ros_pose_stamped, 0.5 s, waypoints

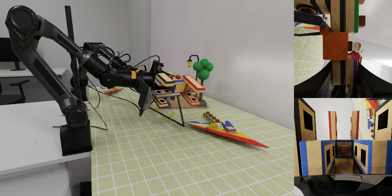R 328 -323 206, 99 -14 -10, -5 30 -95, 31. L 345 -243 180, 55 -82 -17, 29 0 96, 31. Camera 32 -842 319, 35 89 -28, 93 -36 1
right_pose: {position: {x: 0.3279, y: -0.3225, z: 0.2065}, orientation: {x: -0.398, y: 0.624, z: -0.435, w: 0.512}}
right_gripper: {position: 0.0310}
left_pose: {position: {x: 0.3452, y: -0.2432, z: 0.1803}, orientation: {x: 0.698, y: 0.310, z: 0.112, w: 0.636}}
left_gripper: {position: 0.0313}

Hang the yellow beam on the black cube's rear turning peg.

right_pose: {position: {x: 0.3279, y: -0.3221, z: 0.2062}, orientation: {x: -0.399, y: 0.624, z: -0.435, w: 0.512}}
right_gripper: {position: 0.0000}
left_pose: {position: {x: 0.3086, y: -0.2024, z: 0.2029}, orientation: {x: 0.741, y: 0.052, z: 0.270, w: 0.612}}
left_gripper: {position: 0.0000}
